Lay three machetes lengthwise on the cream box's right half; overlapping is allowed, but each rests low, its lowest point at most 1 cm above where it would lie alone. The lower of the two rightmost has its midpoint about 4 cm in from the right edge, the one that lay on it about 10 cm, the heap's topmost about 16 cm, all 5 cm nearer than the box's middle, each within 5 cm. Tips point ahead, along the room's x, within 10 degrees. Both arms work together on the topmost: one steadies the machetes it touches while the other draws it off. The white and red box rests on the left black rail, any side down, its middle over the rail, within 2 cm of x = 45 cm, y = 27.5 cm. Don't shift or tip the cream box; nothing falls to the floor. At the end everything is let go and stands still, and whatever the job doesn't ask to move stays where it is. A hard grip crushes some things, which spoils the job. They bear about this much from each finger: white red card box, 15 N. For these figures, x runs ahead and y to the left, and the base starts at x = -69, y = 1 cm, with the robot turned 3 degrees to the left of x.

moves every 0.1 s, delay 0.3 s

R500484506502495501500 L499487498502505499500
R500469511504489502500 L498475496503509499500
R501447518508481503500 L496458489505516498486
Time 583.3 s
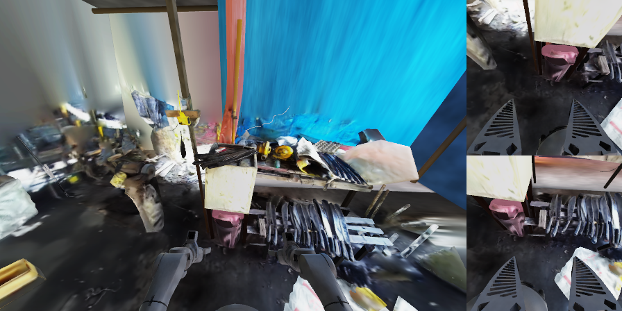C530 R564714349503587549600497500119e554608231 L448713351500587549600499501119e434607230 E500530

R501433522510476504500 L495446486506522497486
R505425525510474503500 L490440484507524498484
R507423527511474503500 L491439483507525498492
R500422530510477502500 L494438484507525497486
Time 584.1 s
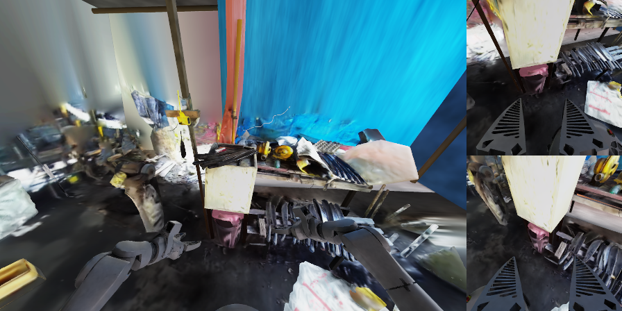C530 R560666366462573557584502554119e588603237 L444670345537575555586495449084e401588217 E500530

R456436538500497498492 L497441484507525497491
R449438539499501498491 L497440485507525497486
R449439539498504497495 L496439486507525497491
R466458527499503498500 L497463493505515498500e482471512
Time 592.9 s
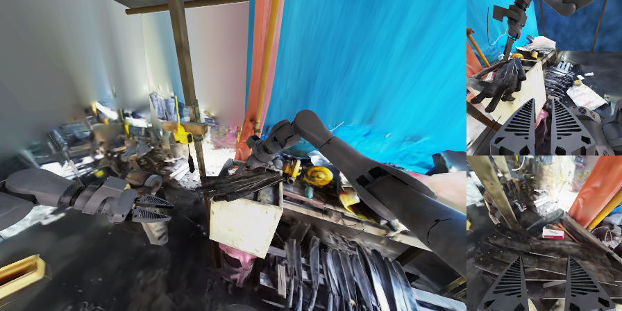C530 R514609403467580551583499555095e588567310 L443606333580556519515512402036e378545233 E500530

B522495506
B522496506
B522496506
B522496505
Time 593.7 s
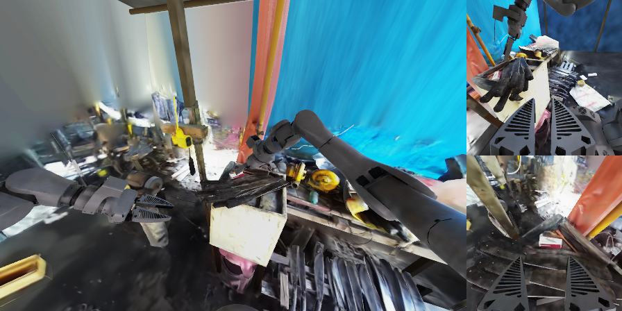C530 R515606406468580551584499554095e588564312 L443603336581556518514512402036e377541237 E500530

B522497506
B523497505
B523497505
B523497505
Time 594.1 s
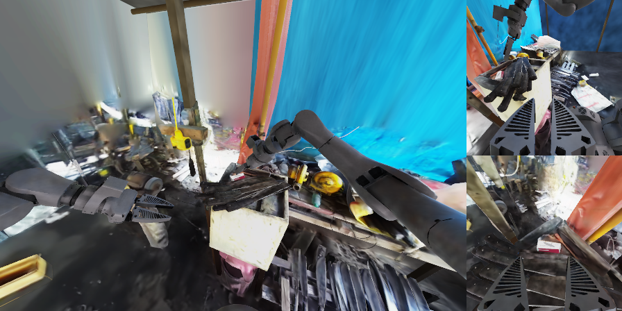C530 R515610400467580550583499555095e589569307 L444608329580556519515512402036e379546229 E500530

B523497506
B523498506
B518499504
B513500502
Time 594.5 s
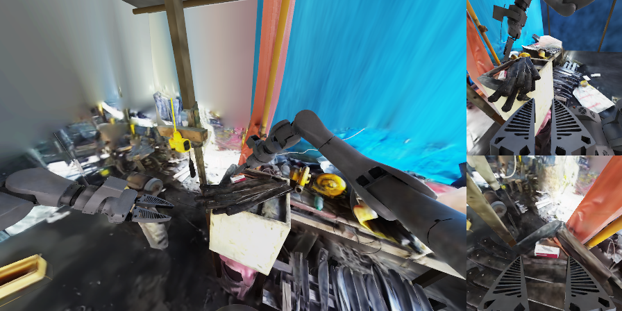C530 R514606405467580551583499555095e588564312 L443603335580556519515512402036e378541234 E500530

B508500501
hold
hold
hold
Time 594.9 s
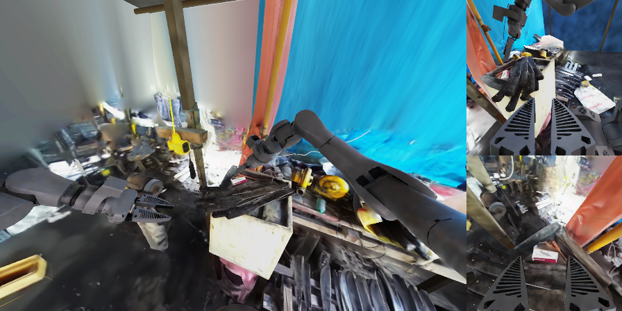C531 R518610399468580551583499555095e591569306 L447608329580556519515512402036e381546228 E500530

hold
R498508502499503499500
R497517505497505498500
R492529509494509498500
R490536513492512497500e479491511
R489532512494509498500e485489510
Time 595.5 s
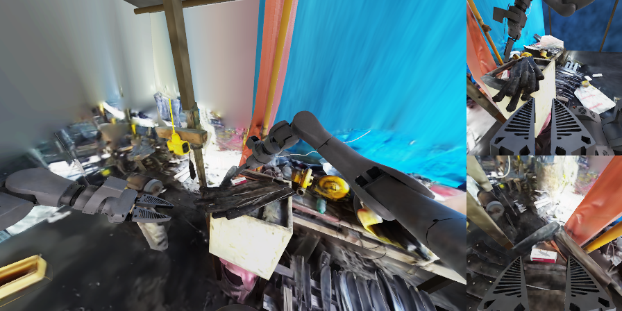C531 R518614399471582550585498552095e589569306 L447608328580556519515512402036e381546228 E500530

R494516518499506499500
R495512514
R495513509
R497510506e504492503
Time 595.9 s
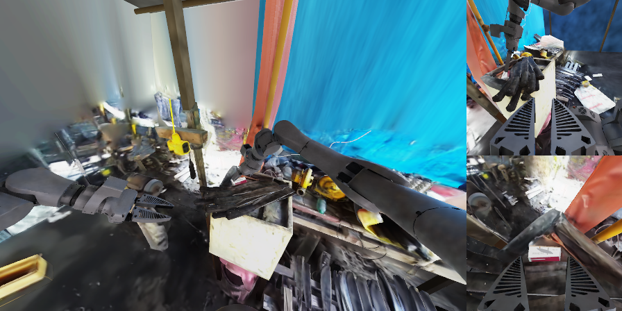C531 R515627403480586546591499542095e583567309 L447608328580556519515512402036e381546228 E500530

R497507505e507490503
R500497508
R500496505
hold
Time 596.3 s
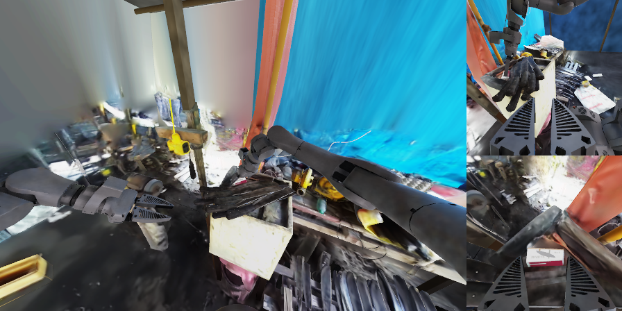C531 R513633405480587546591499542095e581566310 L447608328580556519515512402036e381546228 E500530

hold
hold
hold
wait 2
R500502501500501500500
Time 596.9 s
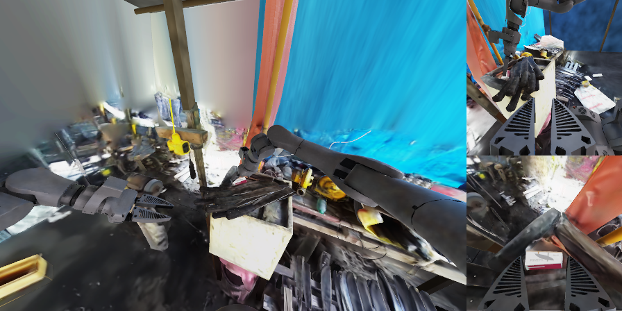C531 R513632406480586546591499541095e582565310 L447608328580556519515512402036e381546228 E500530

R500504501500502500500
R500507501
R500510499
R500511499e503498500
R500511499e504498500
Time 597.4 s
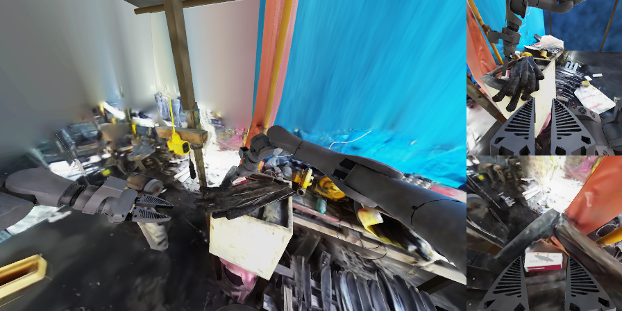C531 R513633407481586547592499540095e582565310 L447608328580556519515512402036e381546228 E500530

R500503502
R500503502
R501502501500501500495
R501501500500501500495
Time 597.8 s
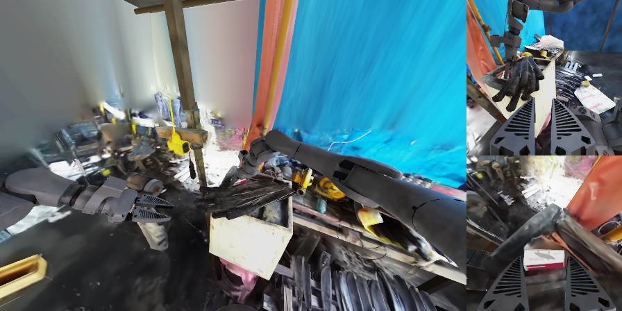C531 R513637406481586546592499540095e583566310 L447608328580556519515512402036e381546228 E500530

R501501499500501500495
R500501499500500500495
R500500500499500500495
R500500500499500500495e502495502
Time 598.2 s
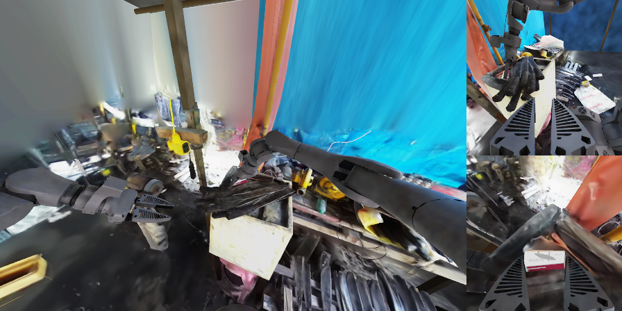C531 R513637407481586547592499539089e583566310 L447608328580556519515512402036e381546228 E500530

R499499499500500500495e504494502
R499498500500500500495
R500498501500500500495
R500499500500500500508
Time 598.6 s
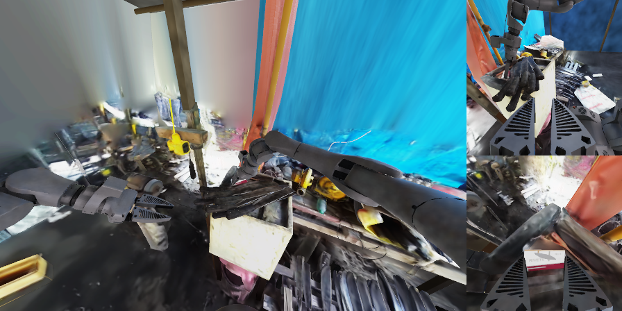C531 R513638406481587546592499539084e583565310 L447608328580556519515512402036e381546228 E500530

hold
hold
hold
hold
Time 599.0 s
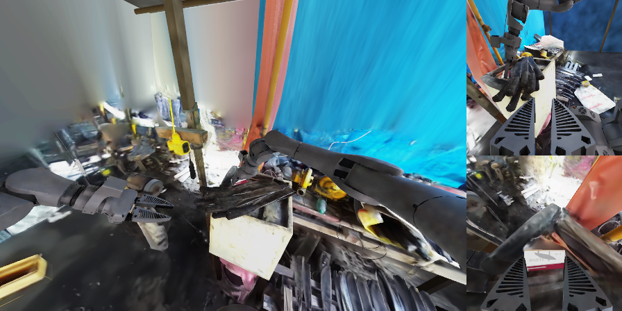C531 R513637406481587546592499539083e583564310 L447608328580556519515512402036e381546228 E500530

hold
hold
hold
hold
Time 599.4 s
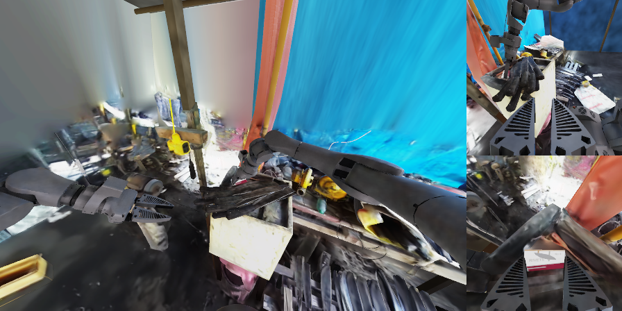C531 R513637406481586547592499539084e584564310 L447608328580556519515512402036e381546228 E500530

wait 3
R500494500
R500487500
R499479504501498500500
R496474507501497501500
R488481517503492502500
R480490524504487503500
R479497525505486502500
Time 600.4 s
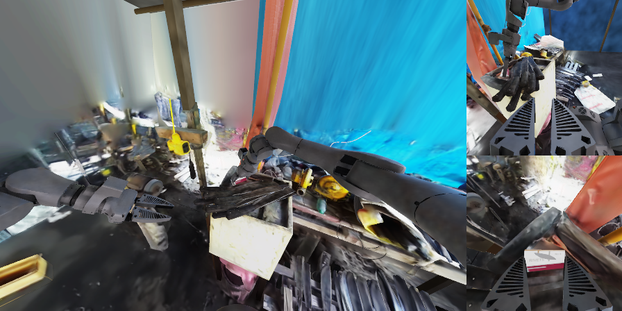C531 R512631407480586546591499541084e583561312 L447608328580556519515512402036e381546228 E500530

R478497526505486502500
R478496526505487502500
R480495525505488502500
R486499517503492502500
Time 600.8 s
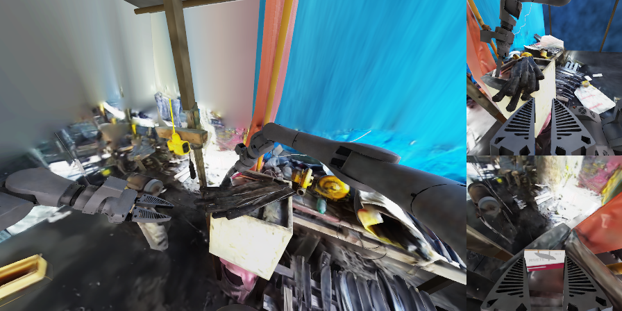C531 R503630416467582546581500558084e579557314 L447608328580556519515512402036e381546228 E500530

R493505510502497501500
R498507504
R500508500
R501506500
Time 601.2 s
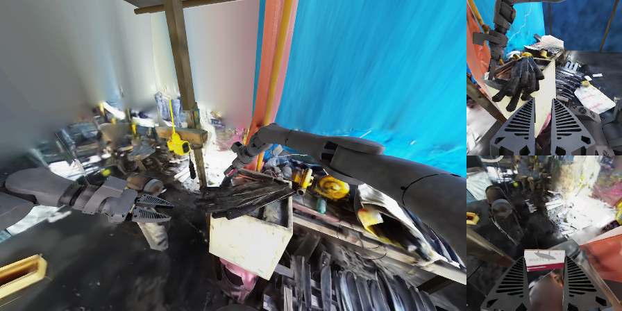C531 R498630423460579545574500567084e574554316 L447608328580556519515512402036e381546228 E500530

R502504500
R501503500
R501503500
R501503500
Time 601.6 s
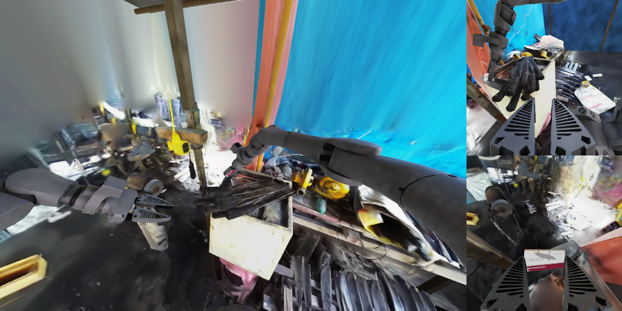C531 R497631423459579546574500567084e573555316 L447608328580556519515512402036e381546228 E500530

R501503500
hold
hold
hold
hold
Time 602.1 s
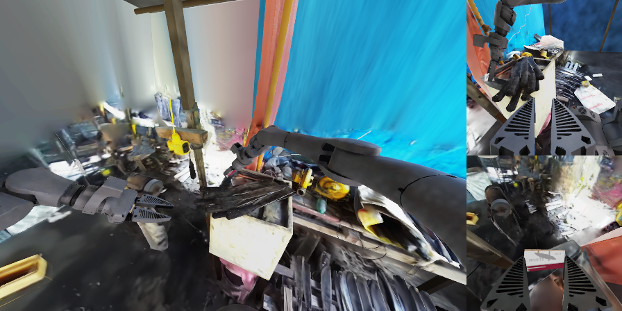C531 R497632423460579546574499567084e573555316 L447608328580556519515512402036e381546228 E500530

R501501500
R500502500
R500503500
R500503500
R500502500500500500514
R500501500500500500510
R500500499500500500506
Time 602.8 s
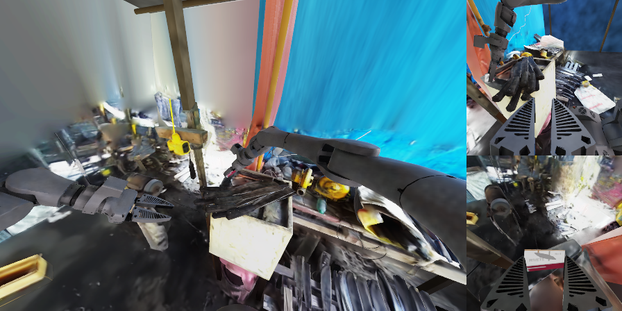C531 R497633423460579546574499567083e573555315 L447608328580556519515512402036e381546228 E500530

hold
hold
hold
R504491497
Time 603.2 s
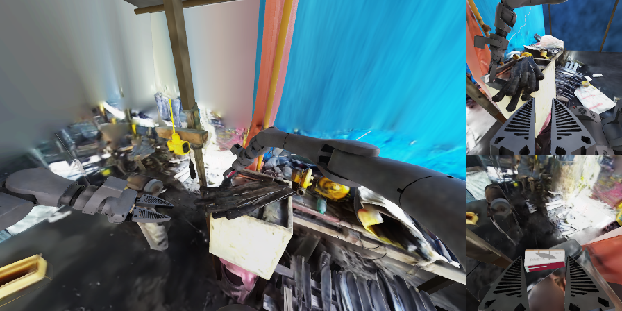C531 R497633423460579545574499567093e573556315 L447608328580556519515512402036e381546228 E500530

R507482493
R509475488499498499500
R511474485499496498500
R515473471499486494495
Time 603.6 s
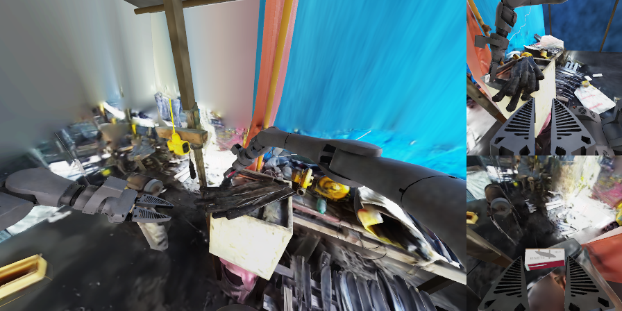C531 R499631421460580545574499567093e576554315 L447608328580556519515512402036e381546228 E500530

R519474457498477490495
R526475452499473488495
R526473452499472488495
R525480451501471489495e534472489
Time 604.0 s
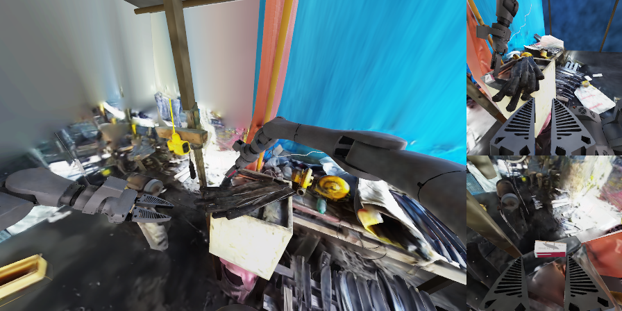C531 R504624408459584535560496580088e586547315 L447608328580556519515512402036e381546228 E500530

R522483451504471491495e536479485
R523497446505470492495
R523501446506470493495
R521502447506470494495
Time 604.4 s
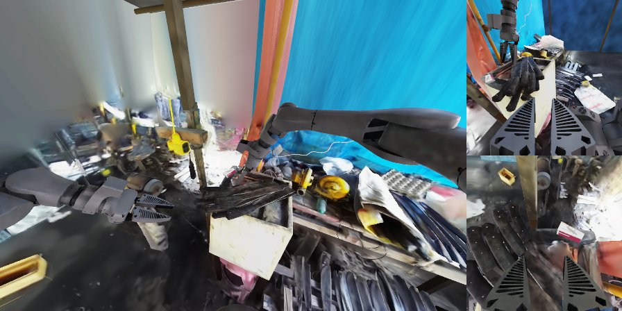C531 R513618387462591519521488597081e599536311 L447608328580556519515512402036e381546228 E500530

R521502447506470494495
R518505452505472495495
R515507457505475496495e523505477
R506512475503485498495e512510487
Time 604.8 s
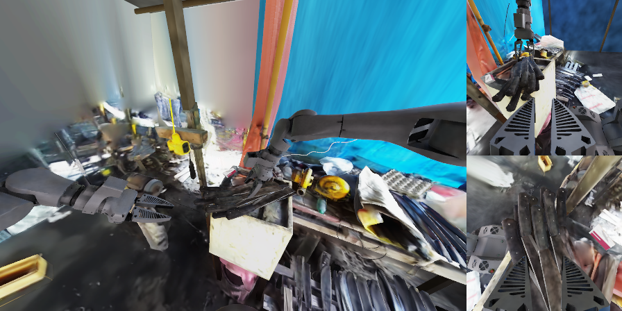C531 R523621365466593511477481595072e613532302 L447608328580556519515512402036e381546228 E500530

R498517487500494499495
R495515497500498500495
R496512500500499500495
R498507500500500500495
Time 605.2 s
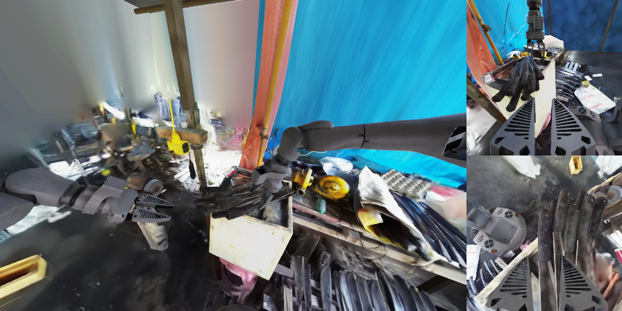C531 R526626354468594507456478587064e620534296 L447608328580556519515512402036e381546228 E500530

R499503500500500500495
R500501500500500500495
R500501500500500500495
R500500500500500500495
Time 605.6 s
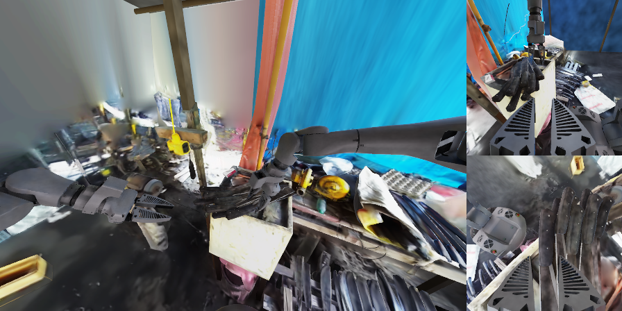C531 R525629354467594507455478587056e619535297 L447608328580556519515512402036e381546228 E500530

R500500500500500500495
R500500500500500500495
R500500500500500500495
hold
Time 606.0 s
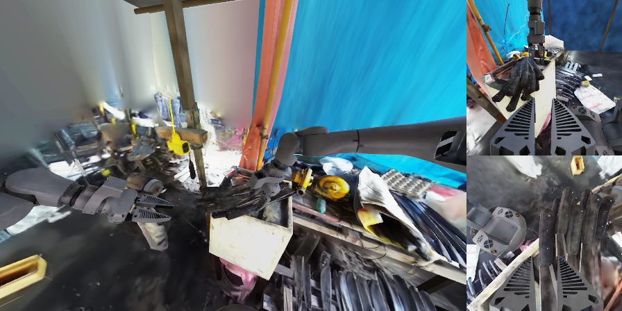C531 R525629354467594507455478587047e619535297 L447608328580556519515512402036e381546228 E500530

hold
hold
hold
R500505501
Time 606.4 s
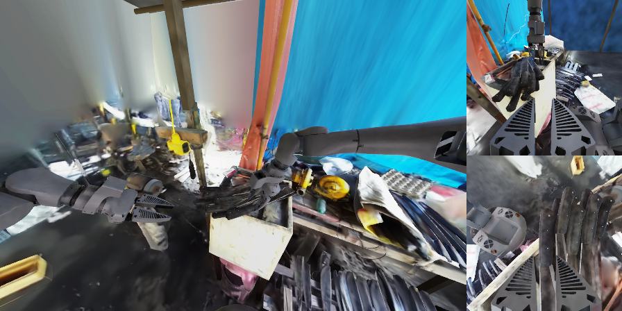C531 R525629354467594507455478587042e619535297 L447608328580556519515512402036e381546228 E500530

R501509502501501500500
R499513501
R497515500
R497514500
R497512501
R498509502
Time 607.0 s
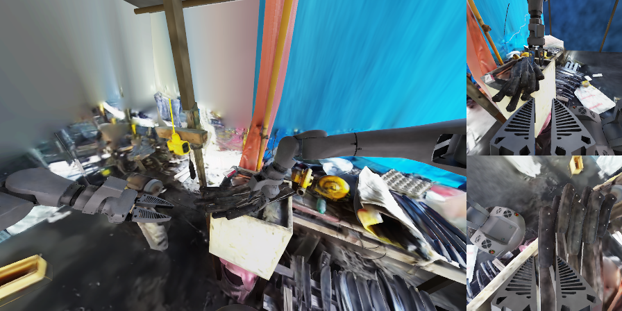C531 R524633355467594508456477587042e618537297 L447608328580556519515512402036e381546228 E500530

R498508502
R499505503500500499486
R500502503500500499486
R500500501500500499481
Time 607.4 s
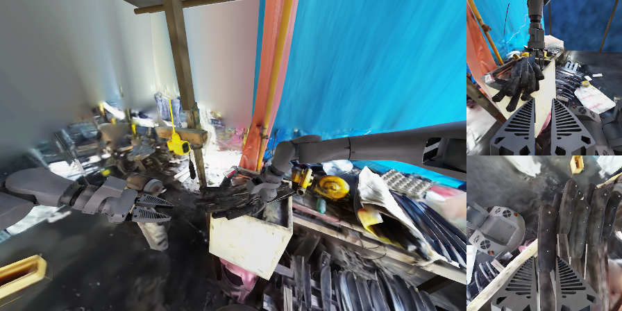C531 R523637355467594508456478587042e617538299 L447608328580556519515512402036e381546228 E500530

R501500500500500500481
R501500500500500500481
hold
hold
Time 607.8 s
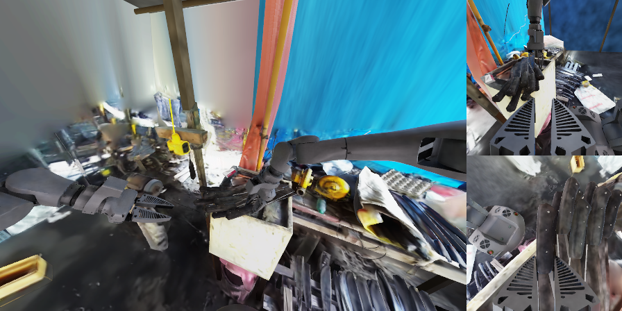C531 R523637356468594508456478587036e616539299 L447608328580556519515512402036e381546228 E500530

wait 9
R501498499499500501490
R501495498
R506494488
R510493479
R516494475
R518493475
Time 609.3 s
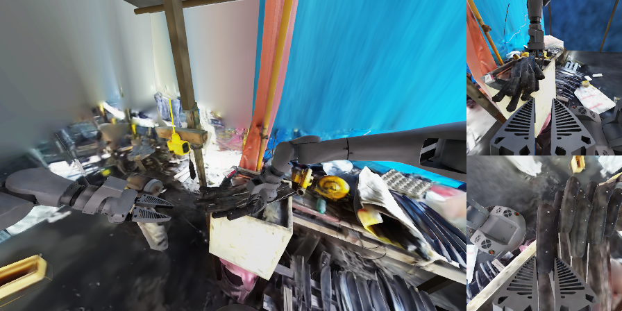C531 R524637353467594506455478587036e619539297 L447608328580556519515512402036e381546228 E500530

R522487484504495496490
R526481494506490492490
R522484503505483494490
R518492506503479497490
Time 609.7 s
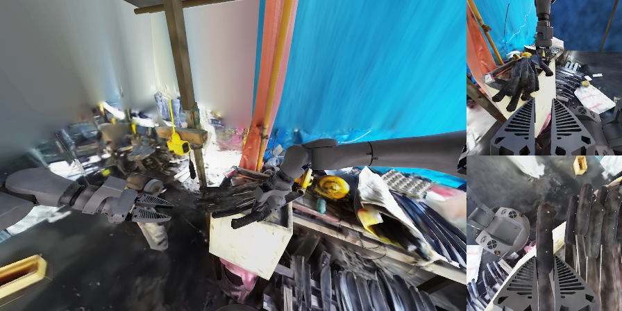C531 R532635343469595506452479585036e624537290 L447608328580556519515512402036e381546228 E500530

R518498507502477498490
R517500506502477498490
R517501506501476498490
R516501505501476498490
